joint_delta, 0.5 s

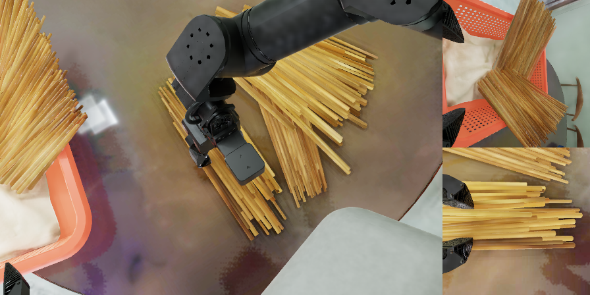R joints 82 -163 -46 -87 2 -25 48, 355 -68 24, -17 1 -99, -1 100 1, 41. L joints 20 11 30 -155 -14 75 -56, 373 345 203, 79 -20 -59, -26 -97 -2, 92. Camera 192 33 989, 17 -11 -98, -54 -84 0

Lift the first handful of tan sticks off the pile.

R528510473511517501521527
